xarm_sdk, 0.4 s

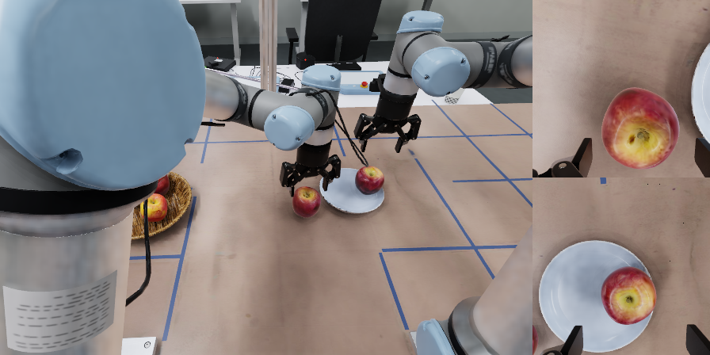R 517 -273 152, 0 0 -100, -8 -100 0, 88. L 444 -79 78, 0 0 -100, 18 -98 0, 88. Camera -90 43 625, 74 -2 -68, -3 -100 -1
right.set_servo_cartesian([517.4, -273.0, 152.5, -179.8, -0.1, -4.5])
right.set_gripper_position(846)
left.set_servo_cartesian([444.3, -78.7, 78.4, 179.9, 0.2, 10.2])
left.set_gripper_position(846)

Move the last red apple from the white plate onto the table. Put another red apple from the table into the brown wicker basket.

right.set_servo_cartesian([517.3, -272.0, 116.3, -179.9, -0.1, -4.5])
right.set_gripper_position(850)
left.set_servo_cartesian([443.1, -77.6, 64.2, 180.0, 0.3, 10.3])
left.set_gripper_position(850)
